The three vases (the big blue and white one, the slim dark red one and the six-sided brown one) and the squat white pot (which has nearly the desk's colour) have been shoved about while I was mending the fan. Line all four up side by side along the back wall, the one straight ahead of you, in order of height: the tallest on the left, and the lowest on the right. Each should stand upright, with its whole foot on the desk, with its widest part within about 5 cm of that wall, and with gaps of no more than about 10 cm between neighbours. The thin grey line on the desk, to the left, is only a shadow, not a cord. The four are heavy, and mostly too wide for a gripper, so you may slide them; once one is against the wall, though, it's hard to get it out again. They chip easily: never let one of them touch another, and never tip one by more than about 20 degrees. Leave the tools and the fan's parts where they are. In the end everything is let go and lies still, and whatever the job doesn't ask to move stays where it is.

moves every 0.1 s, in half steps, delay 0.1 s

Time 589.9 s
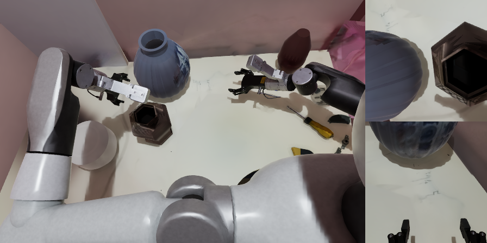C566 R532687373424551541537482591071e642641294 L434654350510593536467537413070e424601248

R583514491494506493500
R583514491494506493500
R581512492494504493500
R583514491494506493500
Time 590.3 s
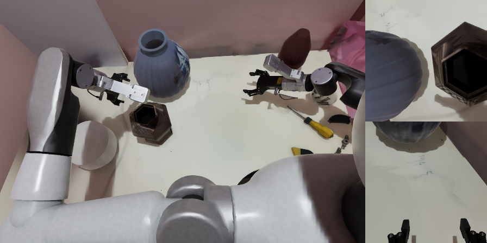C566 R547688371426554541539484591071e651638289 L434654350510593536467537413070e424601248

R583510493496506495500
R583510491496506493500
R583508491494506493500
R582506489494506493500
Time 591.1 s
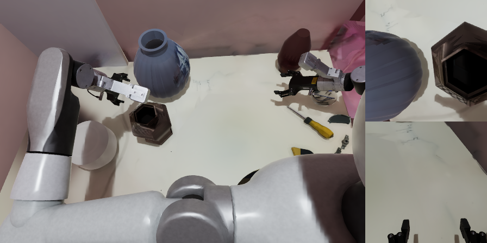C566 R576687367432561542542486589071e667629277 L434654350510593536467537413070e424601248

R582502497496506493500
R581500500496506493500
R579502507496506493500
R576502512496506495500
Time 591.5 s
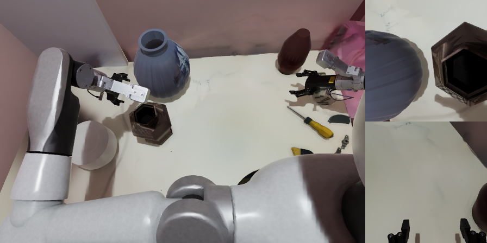C566 R590687366435564541544487589071e671625272 L434654350510593536467537413070e424601248

R570504520498506494500
R567506523498506494500
R557508525498506494500
R552510529498506494500
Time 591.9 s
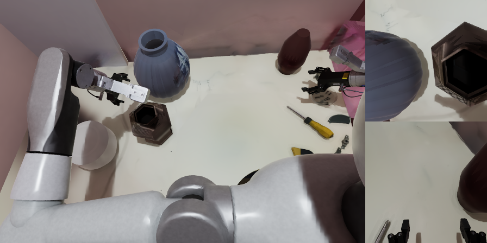C566 R601687369438566542546487588071e673623271 L434654350510593536467537413070e424601248

R530508518
R524510518
R524512520499504496500
R524512518499504496500
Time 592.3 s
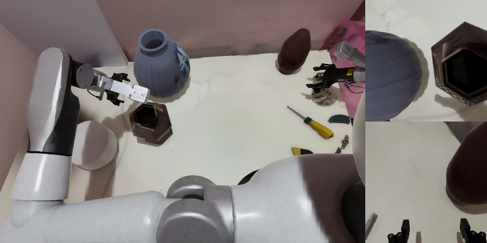C566 R606688373440567543547486587071e672623273 L434654350510593536467537413070e424601248

R518510513
R518512513
R518512513
R515510508499502496500
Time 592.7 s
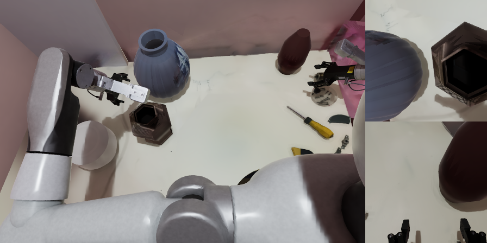C566 R608689376440568543547486587071e671624275 L434654350510593536467537413070e424601248

R515508508
R516510512
R516512514
R512508507
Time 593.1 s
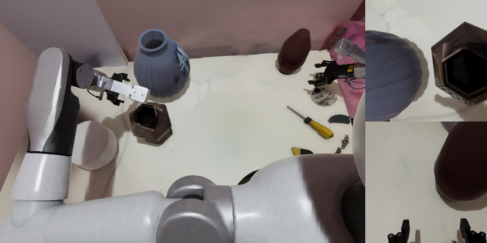C566 R609690378441568543547485587071e670624276 L434654350510593536467537413070e424601248

R511506501
R511506501
R511506501
R510506499
R510504499
R508504500
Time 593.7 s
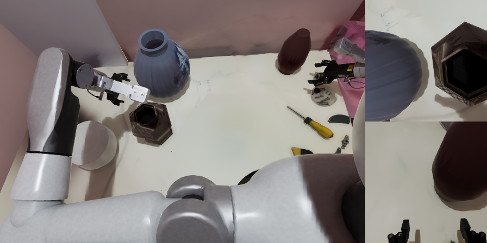C566 R610691379441568543547485587071e669625277 L434654350510593536467537413070e424601248

R506504500
R504502499
hold
hold
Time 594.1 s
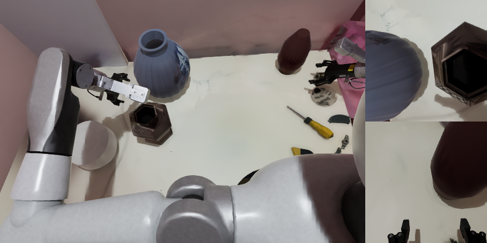C566 R611691379442569543547485587071e669624277 L434654350510593536467537413070e424601248

hold
hold
R508512521499502498500
R514522542501504496500
R506526557
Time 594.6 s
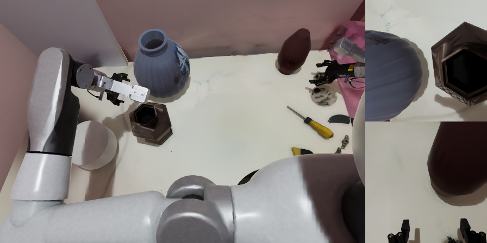C566 R612693381443570544548485586071e668625278 L434654350510593536467537413070e424601248

R499528561501500498500
R487528556501498498500
R477524552504498499500
R467512538
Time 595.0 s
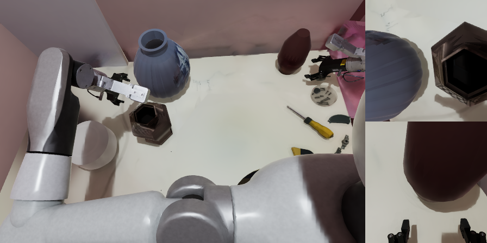C566 R612700392445571544548483586071e660629287 L434654350510593536467537413070e424601248

R460502528
R458496520502496499500
R460496513502492499500
R451496512502488499500
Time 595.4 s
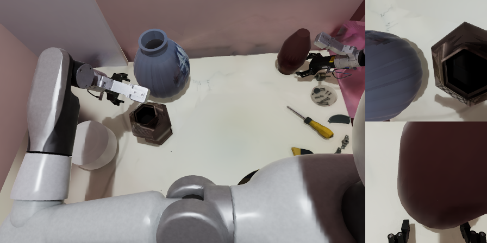C566 R605701397445571544546482587071e653630293 L434654350510593536467537413070e424601248

R437494512501484502500
R426492511501482502500
R424492511501482502500
R423494507501482502500
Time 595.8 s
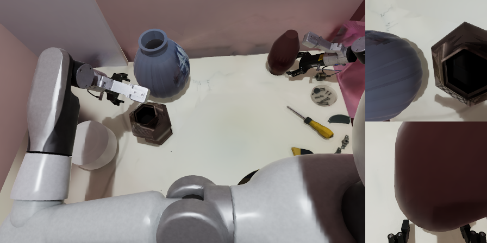C566 R595701399441571539538482591071e647630298 L434654350510593536467537413070e424601248

R423494507501484502500
R423494505499486502500
R423492505499488502500
R424492503499490502500
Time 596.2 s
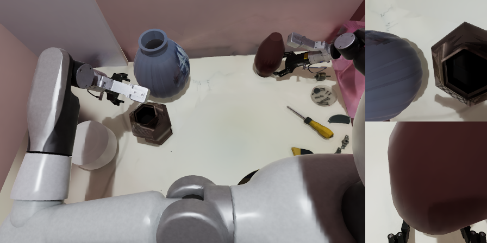C566 R581702399436571531528484594071e637630304 L434654350510593536467537413070e424601248

R423492501499492502500
R423492499
R423494499499498504500
R423494499
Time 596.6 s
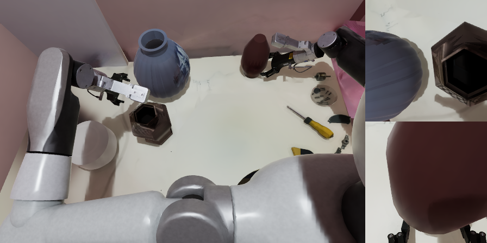C566 R565701399434570527524485596071e627630308 L434654350510593536467537413070e424601248

R423494499499500504500
R425494498499504504500
R423494499499506504500
R422494497502504506500
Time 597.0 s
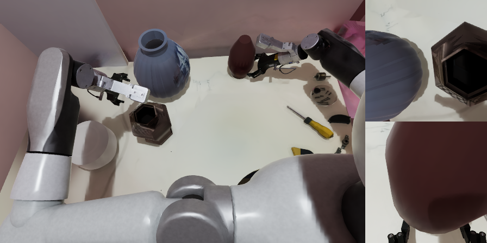C566 R551701400434569528527487595071e620631309 L434654350510593536467537413070e424601248

R420494498502506506500
R427496500501508504500
R429496499504506505500
R434496500504506505500
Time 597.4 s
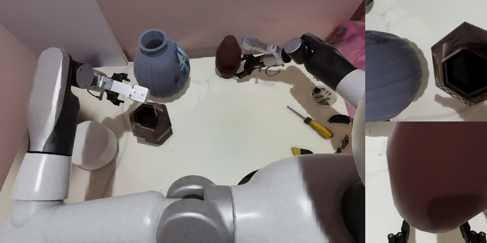C566 R537701400434567533532486593071e613632309 L434654350510593536467537413070e424601248

R440498500503508503500
R446498501503508503500
R451498502503508503500
R469498500
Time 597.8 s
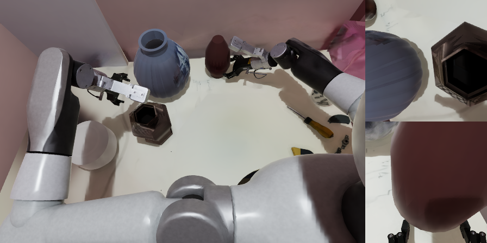C566 R527701401435565539538484591071e607634309 L434654350510593536467537413070e424601248

R473498499503504503500
R474498503505506503500
R475498499
R477498498501504502500
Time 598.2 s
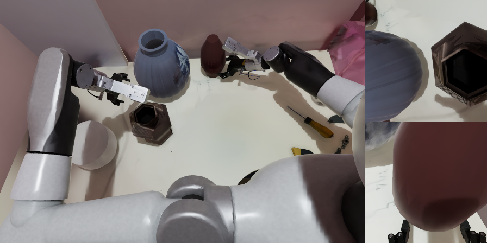C566 R522701402436563543542482589071e603634308 L434654350510593536467537413070e424601248

R480498502502506501500
R479498500
R485498498501502502500
R484496501502504501500
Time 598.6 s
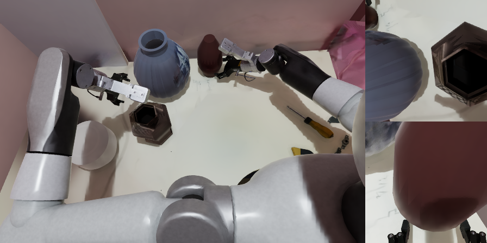C566 R519701402437563546545481587071e601635307 L434654350510593536467537413070e424601248

R482496501502506501500
R481496499
R485496498
R491496498
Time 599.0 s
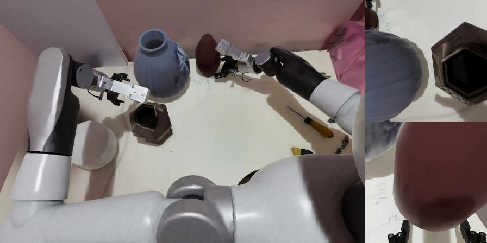C566 R517701402439562549548480586071e599635307 L434654350510593536467537413070e424601248

R494496500
R496496501
R496496499
R496494499
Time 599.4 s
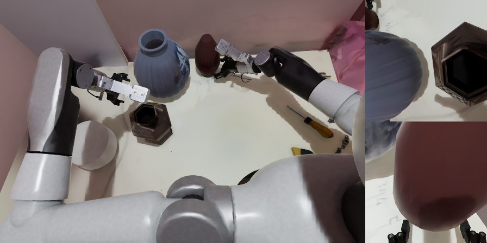C566 R517701402439562549548480586071e599635307 L434654350510593536467537413070e424601248

R496496501
hold
hold
hold
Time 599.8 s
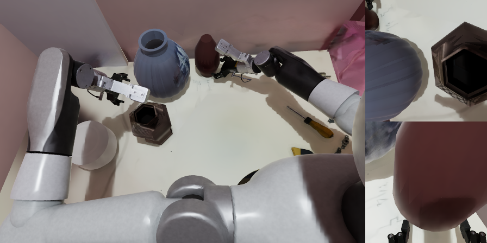C566 R516701402439562549548480586071e599635307 L434654350510593536467537413070e424601248

hold
R525496487501506502500 L489518497502500501500
R551494473499512502500 L476538494
R571504465497516503500 L465550485504500501500
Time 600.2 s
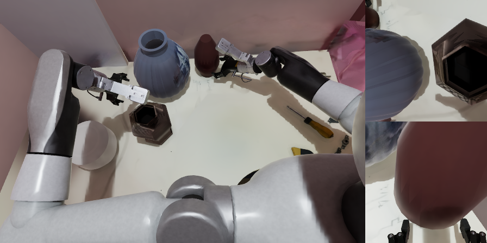C566 R518698401439561551550480584071e604637306 L433656350509592538467539414070e424602247

R573506465496516501500 L458548483507498502500
R571502463496514501500 L452536476505496505500
R569500466496514501500 L445524476506498507500
R569500466496514501500 L444504478509496508500
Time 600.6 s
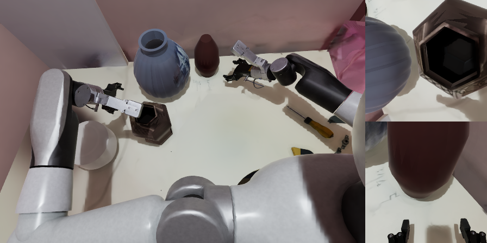C566 R531696394443561556559483579071e622645299 L424664347506591542466541416070e425606241

R569498466496514501500 L442492477507494509500e507506467
R570496468496514501500 L445484480507496509500e505500474
R570494468496514501500 L442484479505496511500
R570494468494514502500 L440486480505494511500
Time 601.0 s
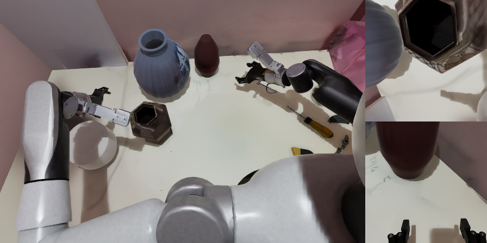C566 R544693388448560560567485573071e634648291 L412662343499588547465543417070e426608235

R570494468494514502500 L439488482505494511500
R568492468496514501500 L438492480503494510500
R568490468496514501500 L440494480501496510500
R568490468496514501500 L441494475501496512500
